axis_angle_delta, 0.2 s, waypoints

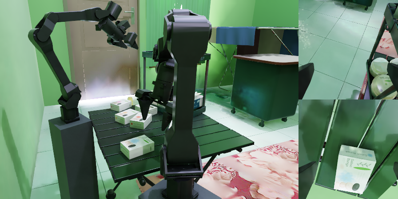R 123 -95 84, -23 9 -97, -1 -100 -9, 86. L 353 311 297, 80 0 -60, 1 -100 1, 85. Camera -328 -551 373, 65 69 -31, 73 -69 0

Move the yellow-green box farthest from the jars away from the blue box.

right position: 6.5 -0.3 0.4; rotation: 0.12 -0.63 0.77 20.4; gripper: 8.6
left position: 0.0 0.0 0.0; rotation: -0.65 -0.65 0.40 0.1
